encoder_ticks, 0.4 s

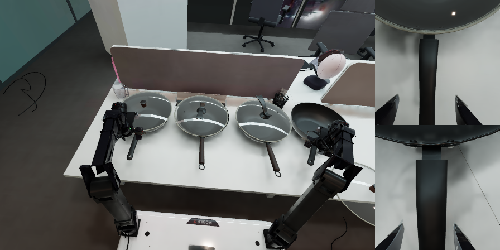R joints -35 121 109 -57 -3 -5, 406 -575 97, 28 -15 -95, -49 -87 0, 52. L joints 12 95 86 -61 4 12, 372 367 155, 33 0 -94, 0 -100 0, 59. Camera -113 72 874, 63 2 -78, 7 -100 2
1649,3421,3283,1396,2010,1990,52,2183,3125,3029,1354,2095,2182,59

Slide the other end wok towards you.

1649,3427,3282,1405,2014,1991,0,2187,3115,3076,1292,2096,2186,60
